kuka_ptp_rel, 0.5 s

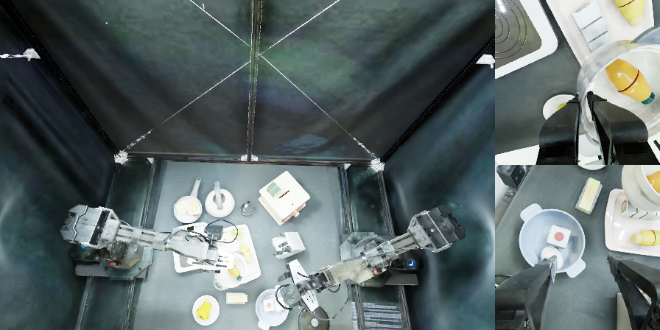R joints 23 -17 42 -11 26 4, -134 -119 165, -17 60 -78, 90 43 13, 51. L joints -8 0 21 -2 61 -92, -64 109 141, -6 -13 -99, -9 -99 13, 4. Camera -196 14 1241, 44 0 -90, 2 -100 2

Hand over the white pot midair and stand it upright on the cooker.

R: PTP_REL {A1 7.38, A2 -3.84, A3 6.74, A4 3.82, A5 -1.99, A6 -2.07}
R: GRIP(52.3)
L: PTP_REL {A1 8.10, A2 -4.81, A3 5.02, A4 -5.77, A5 7.57, A6 11.54}
L: GRIP(0.0)
